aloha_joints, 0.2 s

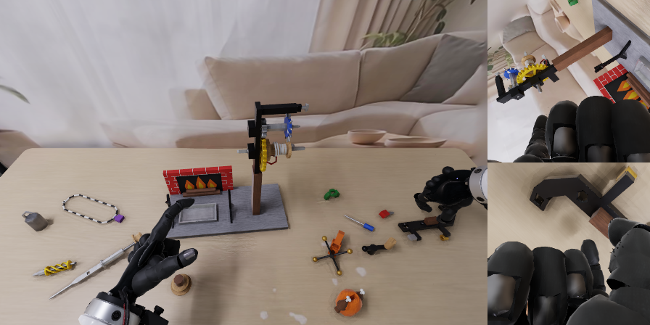R joints -48 -43 54 -41 -78 -45 7, 525 -504 52, -27 1 -96, -96 -9 27, 24, tips -10 -135 200, 8 -164 201, -4 -123 119, -5 -129 104, 21 -117 97. L joints 116 -67 -73 -109 19 -8 11, 380 73 193, 26 -95 17, 95 23 -20, 94, tips -69 97 197, -43 217 202, -4 127 108, 4 136 94, 15 128 80. Camera 161 -10 622, 70 1 -72, 0 -100 -1
[2.027, -1.168, -1.276, -1.911, 0.336, -0.147, 0.199, 1.00, -0.069, 0.097, 0.197, -0.043, 0.217, 0.202, -0.004, 0.127, 0.108, 0.004, 0.136, 0.094, 0.015, 0.128, 0.080, -0.844, -0.756, 0.936, -0.708, -1.362, -0.781, 0.128, 0.27, -0.010, -0.135, 0.200, 0.008, -0.164, 0.201, -0.004, -0.123, 0.119, -0.005, -0.129, 0.104, 0.021, -0.117, 0.097]

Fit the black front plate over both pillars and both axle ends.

[2.027, -1.168, -1.276, -1.911, 0.336, -0.147, 0.199, 1.00, -0.069, 0.097, 0.197, -0.043, 0.217, 0.202, -0.004, 0.127, 0.108, 0.004, 0.136, 0.094, 0.015, 0.128, 0.080, -0.845, -0.746, 0.884, -0.709, -1.319, -0.745, 0.128, 0.30, -0.010, -0.135, 0.200, 0.008, -0.164, 0.201, -0.004, -0.123, 0.119, -0.005, -0.129, 0.104, 0.021, -0.117, 0.096]
